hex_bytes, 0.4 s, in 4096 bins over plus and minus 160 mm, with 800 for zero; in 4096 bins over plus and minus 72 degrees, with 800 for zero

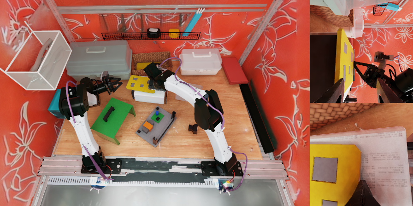R 1 748 570, -5 83 56, 97 17 -17, 0. L -227 729 586, 91 -1 41, -2 -100 1, 35. Camera 845, -2 86 51, 100 2 0

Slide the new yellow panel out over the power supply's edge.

8638027757FF808802FFF8067B485B80581A8109CE
